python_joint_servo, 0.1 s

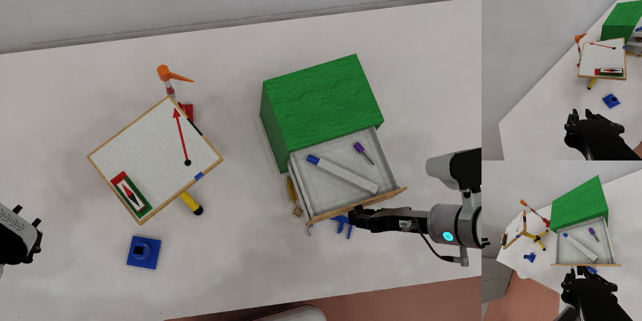R joints 29 45 6 113 60 6 -125, 244 -211 129, 31 50 -81, 8 -86 -50, 28. L joints -32 -35 145 129 137 39 -210, 341 294 231, 52 -8 -85, -70 -62 -36, 25. Camera 171 13 935, 25 -6 -97, -23 -97 0
right.servo_j([0.513, 0.785, 0.102, 1.964, 1.044, 0.100, -2.173])
right.gripper.move(0.028)
left.servo_j([-0.567, -0.606, 2.537, 2.254, 2.384, 0.679, -3.661])
left.gripper.move(0.025)

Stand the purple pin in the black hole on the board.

right.servo_j([0.400, 0.769, 0.174, 2.011, 1.033, 0.065, -2.232])
